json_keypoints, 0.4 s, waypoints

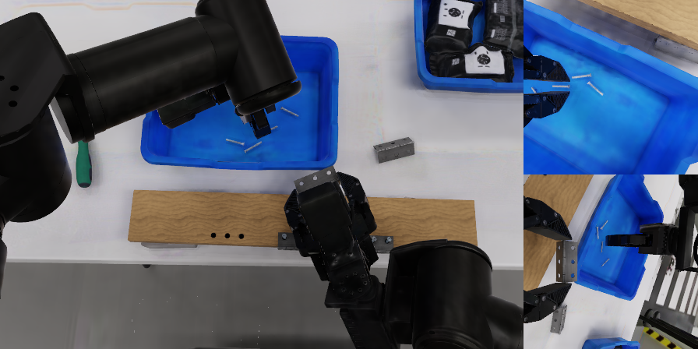R 359 -32 114, 75 17 -64, 35 -92 17, 64. L 489 67 45, 2 -5 -100, 91 42 0, 14. Camera 152 5 854, 29 6 -95, 4 -100 -5
{"right": {"points": [269.4, -52.7, 191.1, 344.4, 6.2, 107.0, 374.1, -71.0, 121.3]}, "left": {"points": [485.8, 72.5, 164.6, 504.0, 74.3, 44.7, 473.1, 59.9, 44.7]}}

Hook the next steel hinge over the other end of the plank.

{"right": {"points": [189.7, 8.7, 170.0, 285.2, 70.9, 117.7, 306.6, 1.5, 125.2]}, "left": {"points": [485.7, 72.4, 164.6, 504.1, 74.2, 44.7, 472.9, 59.7, 44.7]}}
